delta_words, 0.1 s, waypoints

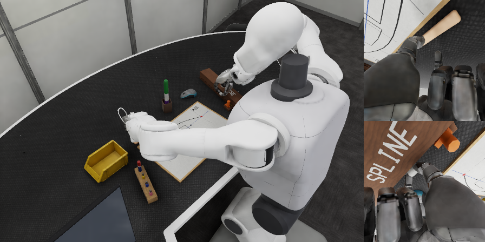R 222 1064 1216, 2 100 1, 53 0 -85, 17, tips -49 -84 194, -47 -108 194, -28 -79 95, -8 -80 88, 11 -87 81. L -196 1060 932, 9 99 10, -73 0 68, 33, tips -50 78 191, -49 121 192, -26 85 90, -5 87 85, 13 92 75. Camera 1111, 0 73 69, 100 0 0

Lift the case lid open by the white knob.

R right 20 up 30 away 10 tipnear 2 tipleft 3 close 8t500501500i500499500 L tipaway 0 open 2t500500500i500499500
